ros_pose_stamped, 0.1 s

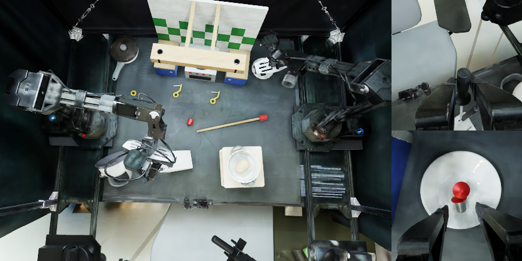R 251 -265 28, 24 7 -97, 26 -96 0, 32. L -213 174 282, -78 20 -59, 29 95 -7, 14. Camera -200 22 1029, 18 1 -98, 2 -100 -1
right_pose: {position: {x: 0.2512, y: -0.2652, z: 0.0283}, orientation: {x: -0.983, y: -0.131, z: -0.124, w: 0.018}}
right_gripper: {position: 0.0320}
left_pose: {position: {x: -0.2132, y: 0.1743, z: 0.2818}, orientation: {x: -0.148, y: -0.879, z: -0.038, w: 0.452}}
left_gripper: {position: 0.0140}

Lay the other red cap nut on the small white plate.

right_pose: {position: {x: 0.2514, y: -0.2650, z: 0.0283}, orientation: {x: -0.983, y: -0.131, z: -0.124, w: 0.018}}
right_gripper: {position: 0.0323}
left_pose: {position: {x: -0.2097, y: 0.1880, z: 0.2789}, orientation: {x: -0.272, y: -0.863, z: -0.068, w: 0.421}}
left_gripper: {position: 0.0000}
